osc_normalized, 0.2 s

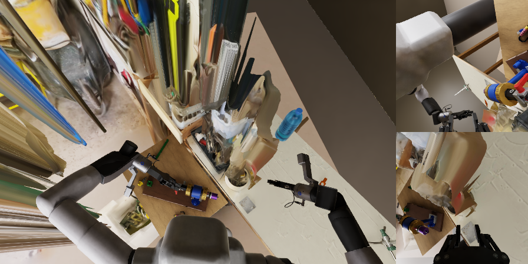R 337 -315 197, 39 43 -81, -4 -87 -49, 27. L 289 109 229, -43 -85 -28, 55 0 -84, 38. Camera 37 12 1202, 47 2 -88, 5 -100 1

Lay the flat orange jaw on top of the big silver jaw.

[0.012, -0.071, -0.016, -0.029, 0.012, -0.027, 0.27, -0.008, -0.003, 0.010, -0.040, 0.022, 0.018, -0.09]
